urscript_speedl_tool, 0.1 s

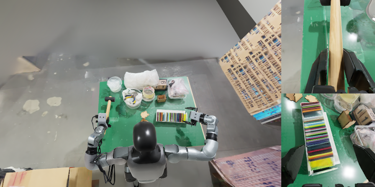R 302 933 381, -72 55 43, 27 -35 90, 81. L -238 990 382, 5 57 82, 100 0 -7, 22. Camera 1052, 0 86 51, 100 0 0

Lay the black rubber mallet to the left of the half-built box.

speedl(in_tool([0.000, 0.000, 0.000, 0.00, 0.00, 0.00]), a=5) # right
rq_move(1) # right
speedl(in_tool([-0.070, -0.008, 0.063, 0.06, -0.08, -0.07]), a=5) # left
rq_move(255) # left
